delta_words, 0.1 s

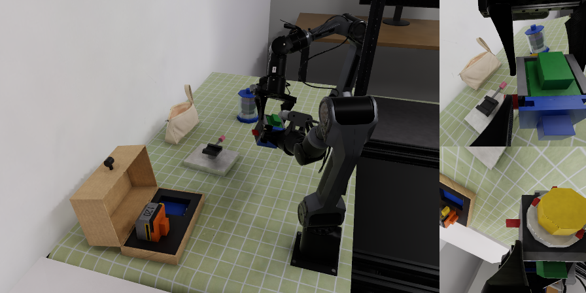R 161 559 1094, -14 81 -57, 93 31 20, 68. L 170 575 1041, -25 16 96, 93 32 18, 83. Camera 745, 0 52 86, 100 0 0

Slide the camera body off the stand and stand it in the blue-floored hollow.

R right 0 close 41 L left 3 up 4 away 9 tipaway 1 open 1
